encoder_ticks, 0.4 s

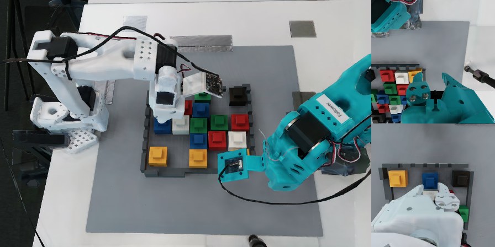R joints 0 -8 17 90 93, -16 -74 58, 2 -15 -99, -100 -6 -1, 21. L joints -33 -23 21 89 -125, 94 109 80, 1 -1 -100, 100 6 1, 34. Camera 247 4 547, -44 -6 -90, -8 100 -3
2048,1957,2245,3067,3102,21,1668,1790,2285,3066,629,34

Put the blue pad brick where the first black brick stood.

1833,1824,2300,3097,2894,28,1668,1790,2285,3066,629,34
